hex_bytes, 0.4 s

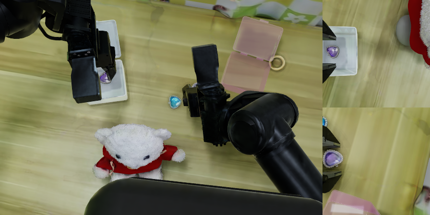R 90 898 183, -5 90 43, 99 -1 14, 39. L -136 813 201, 3 97 -24, -99 0 -11, 38. Camera 920, 0 99 15, 100 0 0

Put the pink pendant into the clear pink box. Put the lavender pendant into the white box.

7D47AB43187F7B067BA4D800800800800800800A5B
